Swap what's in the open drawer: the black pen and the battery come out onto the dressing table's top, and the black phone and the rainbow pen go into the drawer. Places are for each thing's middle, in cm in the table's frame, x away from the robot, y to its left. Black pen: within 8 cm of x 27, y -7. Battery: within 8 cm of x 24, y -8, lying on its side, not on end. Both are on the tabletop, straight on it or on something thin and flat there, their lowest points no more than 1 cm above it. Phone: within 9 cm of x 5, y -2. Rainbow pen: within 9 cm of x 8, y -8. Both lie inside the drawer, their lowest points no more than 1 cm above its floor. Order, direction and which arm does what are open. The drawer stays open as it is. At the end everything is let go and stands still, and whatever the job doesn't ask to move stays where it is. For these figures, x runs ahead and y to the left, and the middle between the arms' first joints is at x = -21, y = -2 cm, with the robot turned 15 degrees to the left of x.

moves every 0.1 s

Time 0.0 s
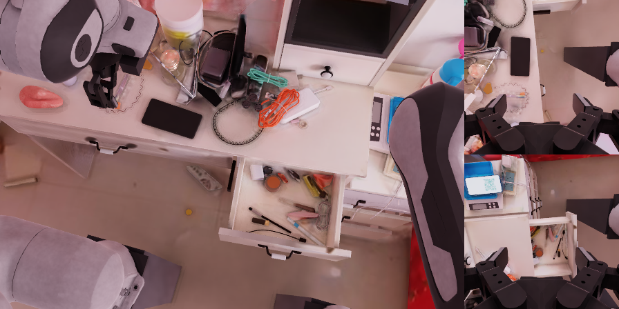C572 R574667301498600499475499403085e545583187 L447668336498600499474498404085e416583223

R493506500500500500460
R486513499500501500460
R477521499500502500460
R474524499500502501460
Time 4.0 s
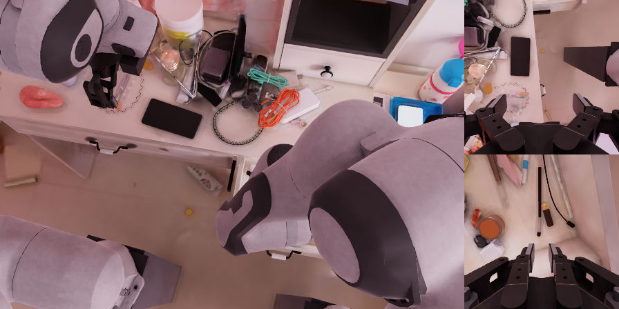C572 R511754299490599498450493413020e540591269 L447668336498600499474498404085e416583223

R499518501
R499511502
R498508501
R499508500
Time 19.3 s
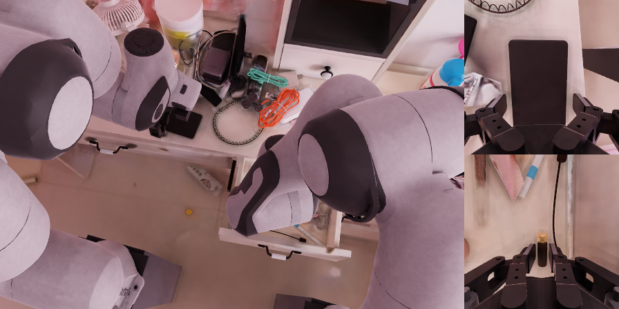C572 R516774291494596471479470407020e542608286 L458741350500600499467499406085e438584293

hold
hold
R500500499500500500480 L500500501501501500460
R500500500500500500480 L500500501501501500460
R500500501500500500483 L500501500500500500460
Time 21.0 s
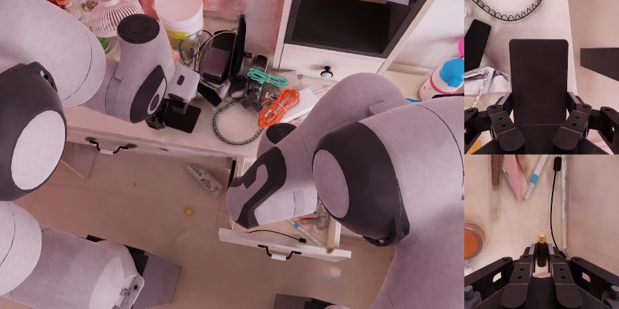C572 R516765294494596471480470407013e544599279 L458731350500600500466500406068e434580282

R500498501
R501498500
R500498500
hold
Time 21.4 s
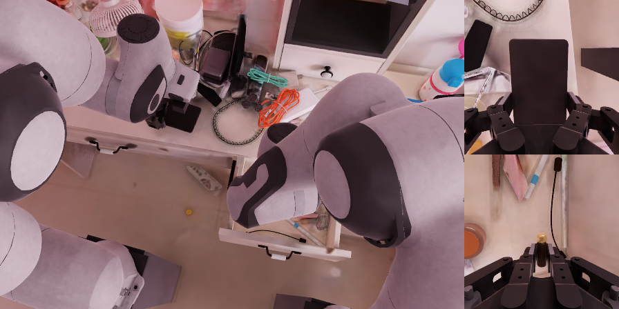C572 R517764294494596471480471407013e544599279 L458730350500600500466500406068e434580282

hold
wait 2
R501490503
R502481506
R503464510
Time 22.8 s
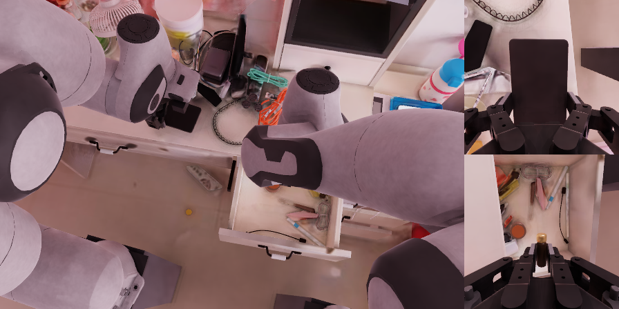C572 R528729310496598479479479405013e549579248 L458730350500600500466500406068e434580282

R529491519506500498490
R521496513505500499490
R522499513505499499490
R526501515506499498490
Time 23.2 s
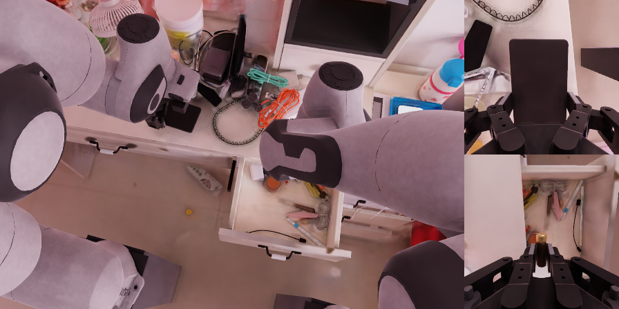C572 R537727317497599487479487403013e551579247 L458730350500600500466500406068e434580282

R534502519507500498490
R520502511504500499490
R516506511504500499490
R519507514504500499490
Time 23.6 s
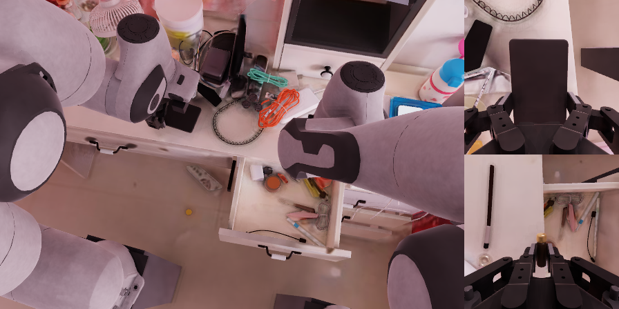C572 R547728322499600494479494403013e553579248 L458730350500600500466500406068e434580282

R527509516505500498490
R516506509
R506507506
R505510506502500500490
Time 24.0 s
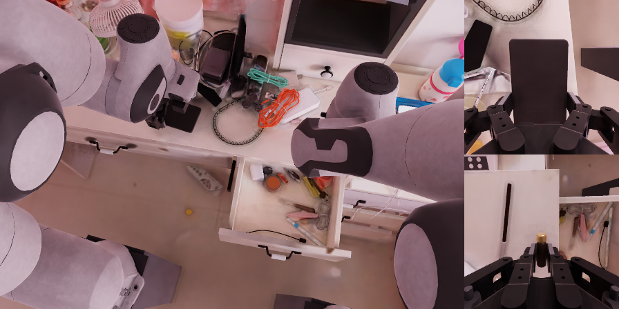C572 R553730326500600497479497402013e556581252 L458730350500600500466500406068e434580282

R510513507
R509511505
R505505504
R502504504501500499490
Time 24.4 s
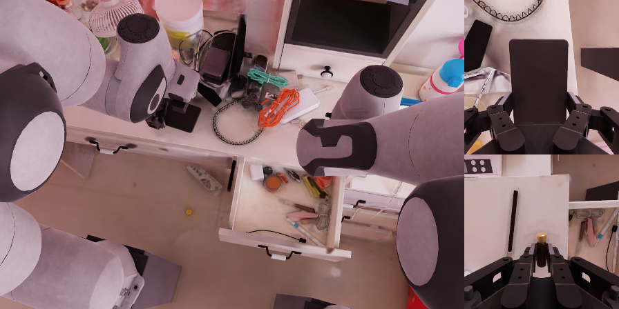C572 R556734327500600499479499402013e557583256 L458730350500600500466500406068e434580282

R502508501
R501510501
R500509501
R500507502
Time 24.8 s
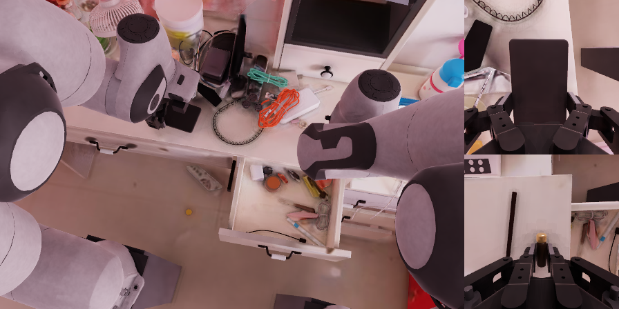C572 R557737327500600499479499402013e558584259 L458730350500600500466500406068e434580282

R500505502
R500503501
R500501501
hold
hold
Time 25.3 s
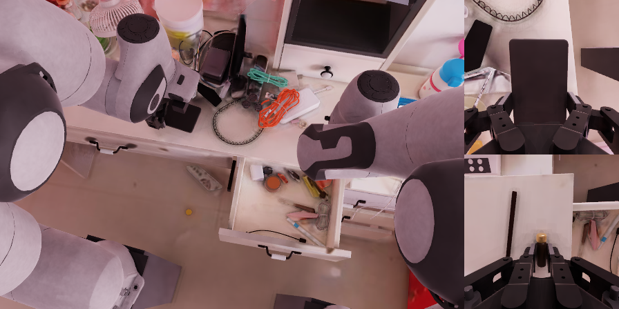C572 R557738328500600499479499402013e558584260 L458730350500600500466500406068e434580282

R500500501501500500515 L508500493500499500490
R500499501501500500515 L516499487499497500490
R500493500500500500515 L526499480499495500490
R500487499500500500508 L528499479499493500490
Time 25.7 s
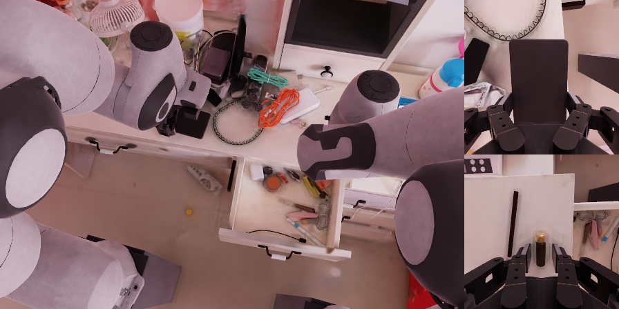C572 R557736328500600500479500402028e558584259 L466730344500600499471499404068e436579280

R500484499 L527500479500493500490
R501481498 L526500479500492500490
R504479497 L527499479499491500490
R505475497 L529499478499491500490
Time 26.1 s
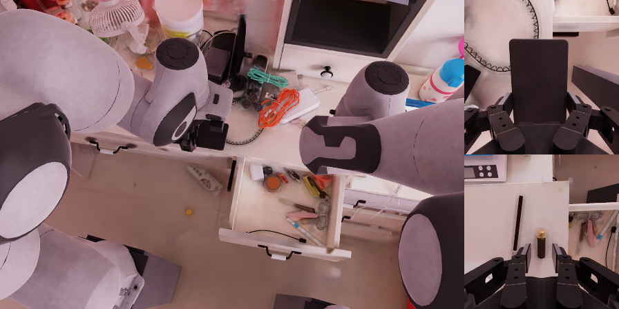C572 R558728328501600500478500402028e556581252 L477730335500600498483498401068e438578277

R502483497 L520499486499494501490
R504487496 L519500486499493501490
R508486495 L521500483499490501490
R512480494 L531499477499490500490
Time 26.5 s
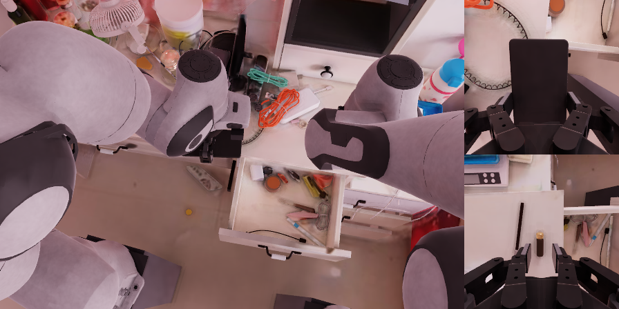C572 R561722326501600500478500402028e555578245 L486730328500600497495497400068e440578275

R507485495 L523500483499493500490
R509490494 L519500487499492500490
R514490492 L521500485499490500490
R520485490 L532500476499490500490
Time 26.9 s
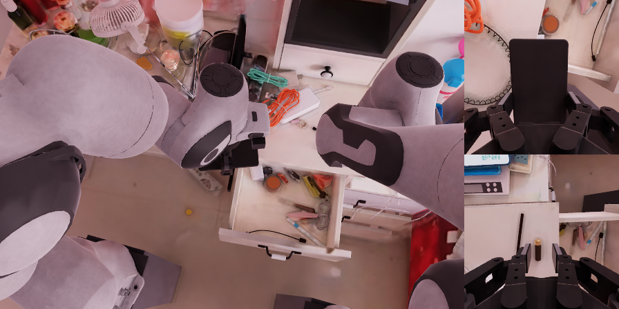C572 R566717324501600500478500402028e555577238 L496729320501600496508496400068e442578273

R512488493 L524500483499493500490
R514491492 L519501487499493500490
R520490490 L521502485499490500490
R528485486 L531502476499490500490
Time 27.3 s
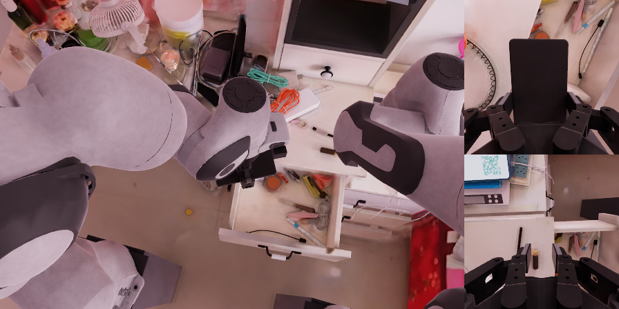C572 R574712320501600500478500402028e555576232 L505729313501600495521494402068e445579273

R517489490 L524501483499493500490
R516490490 L518504489499494500490
R523488488 L517508488499493500490
R532483484 L526510480499493500490
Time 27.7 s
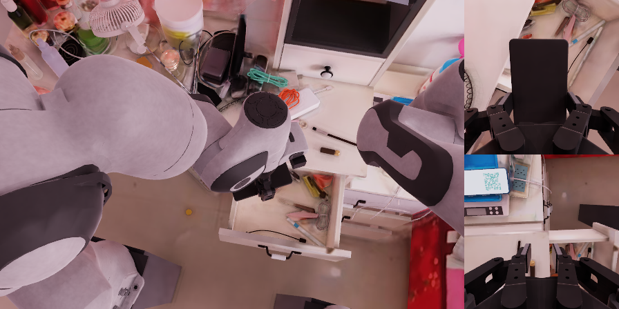C572 R583707316500600500478500402028e554575226 L513731306502600493530493405068e449581274

R530483485 L525517480499493500490
R526485486 L521523485500493500490
R521489490 L514522491500495500490
R515491493 L510525493500497500490
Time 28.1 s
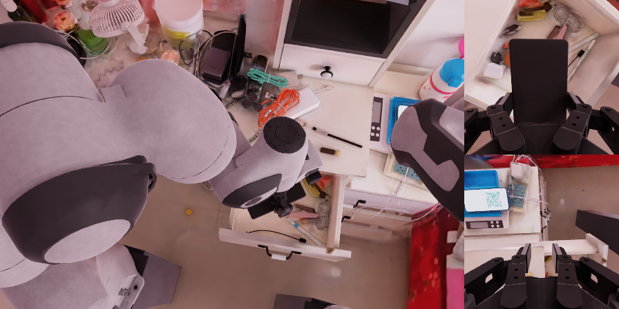C572 R593701311500600500478500402028e554575219 L521739300503600492538492408068e458586279

R508495496 L507528495500497500490
R508495495 L506532495
R506496496 L504535496
R501498498 L502533500
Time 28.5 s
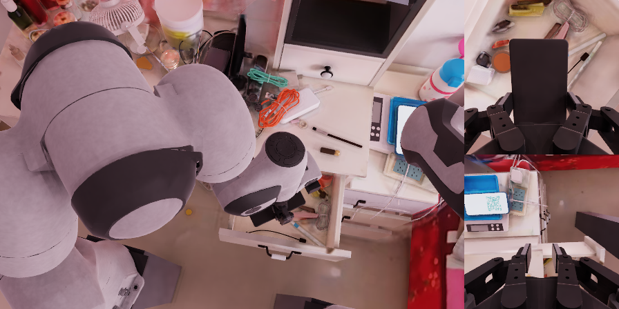C572 R596700310500600500478500402028e553575218 L522752297503600492540492409068e468593285

L499536501
L500527499
L501522499
L501519500
